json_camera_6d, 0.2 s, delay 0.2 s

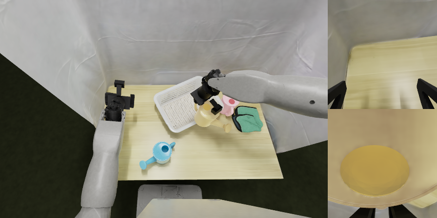R 160 -42 786, -15 30 94, -80 53 -29, 15. L -216 -69 835, -8 -43 90, 99 9 13, 89. Base. Head 0 64. Camera 926, 1 -44 -90
{"right": {"position": [0.160, -0.042, 0.786], "rotation": [0.586, 0.794, -0.161, -0.797, 0.528, -0.295], "gripper": 0.015}, "left": {"position": [-0.216, -0.069, 0.835], "rotation": [0.138, -0.900, -0.414, 0.988, 0.093, 0.127], "gripper": 0.089}, "base": [0.000, 0.000, 0.000], "head": [0.000, 1.113]}

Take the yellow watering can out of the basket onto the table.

{"right": {"position": [0.171, 0.002, 0.779], "rotation": [0.646, 0.750, -0.143, -0.747, 0.582, -0.322], "gripper": 0.000}, "left": {"position": [-0.216, -0.069, 0.835], "rotation": [0.138, -0.900, -0.414, 0.988, 0.093, 0.127], "gripper": 0.089}, "base": [0.000, 0.000, 0.000], "head": [0.000, 1.113]}
